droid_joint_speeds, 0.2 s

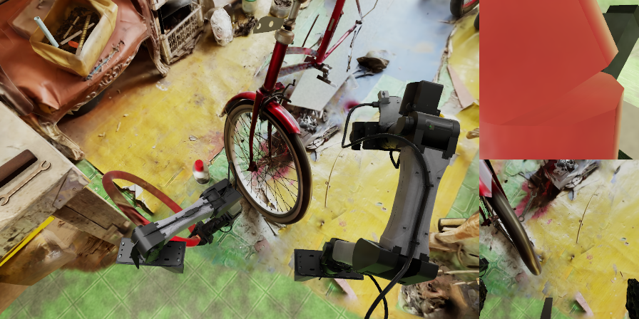R joints -13 77 100 -84 -6 -13, 278 -323 798, 49 1 -87, 3 -100 1, 94. L joints -45 207 121 -71 -10 -26, 100 222 152, -51 77 -38, -62 -64 -46, 32. Camera -126 -2 1424, 45 2 -89, 6 -100 1

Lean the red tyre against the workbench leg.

[0.00, 0.00, 0.00, 0.00, 0.00, 0.00, 0.00, 0.01, 0.02, 0.03, 0.02, -0.03, 0.00, 1.00]
